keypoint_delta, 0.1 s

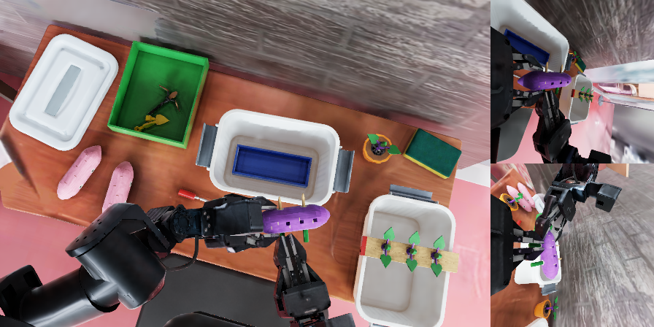R 72 862 6, -25 10 96, 93 29 21, 9. L 40 855 45, 75 66 6, 7 0 -100, 43. Camera 1049, 0 99 17, 100 0 0

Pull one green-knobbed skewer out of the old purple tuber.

R499503493511503503494498499 L500500499498499543504500457
